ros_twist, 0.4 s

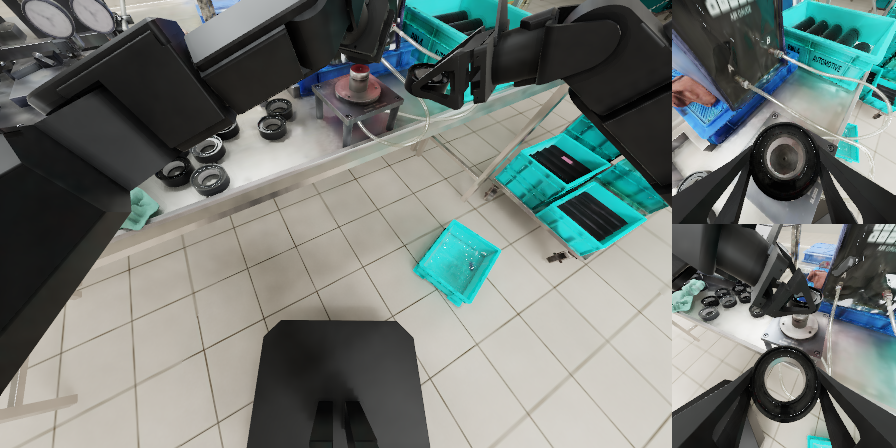R 589 -123 163, 50 70 -51, 81 -59 -1, 67. L 705 -23 160, 71 -34 -61, -43 -90 0, 66. Base. Camera 219 27 343, 49 -1 -87, 1 -100 2

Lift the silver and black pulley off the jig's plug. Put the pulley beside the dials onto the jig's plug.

right_twist: {linear: {x: 0.000, y: 0.000, z: 0.000}, angular: {x: 0.00, y: 0.00, z: 0.00}}
right_gripper: {position: 0.055}
left_twist: {linear: {x: 0.000, y: -0.002, z: -0.017}, angular: {x: 0.00, y: -0.01, z: 0.00}}
left_gripper: {position: 0.055}
cmd_vel: {linear: {x: 0.000, y: 0.000}, angular: {z: 0.000}}
